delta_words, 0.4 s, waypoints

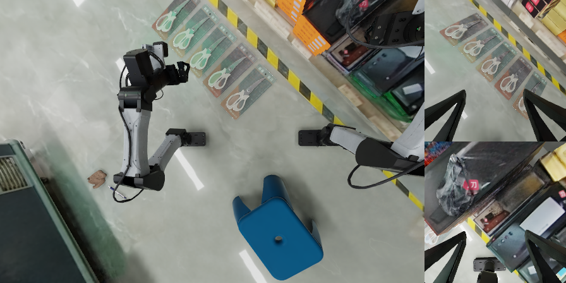R 347 546 261, -1 90 44, 100 0 1, 98. L -274 627 245, 19 78 60, 98 -19 -6, 96. Camera 853, -21 98 -4, 98 21 0

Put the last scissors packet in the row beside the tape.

R right 0 L up 6 away 3 tipaway 1 open 1
